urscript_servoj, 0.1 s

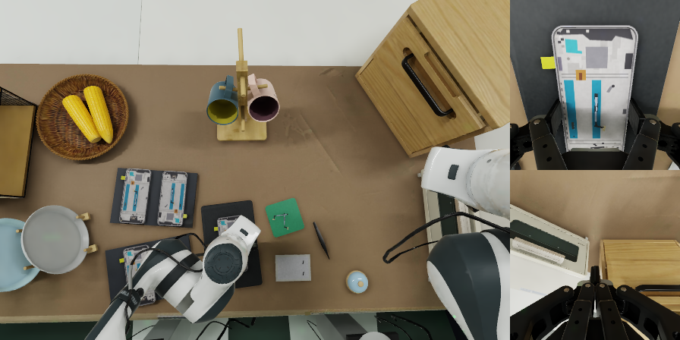R joints 5 -10 3 -109 -18 104 -107, 536 -373 330, 16 -30 -94, 87 49 0, 0. L joints -26 5 -17 -137 1 141 -47, 381 69 8, 0 0 -100, 11 -99 0, 77. Camera 468 28 873, 16 -4 -99, -2 -100 3
servoj([0.0860, -0.1783, 0.0581, -1.8993, -0.3140, 1.8195, -1.8597]) # right
rq_move(254) # right
servoj([-0.4548, 0.0794, -0.2984, -2.3881, 0.0247, 2.4538, -0.8274]) # left
rq_move(31) # left

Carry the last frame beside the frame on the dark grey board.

rq_move(255) # right
rq_move(49) # left
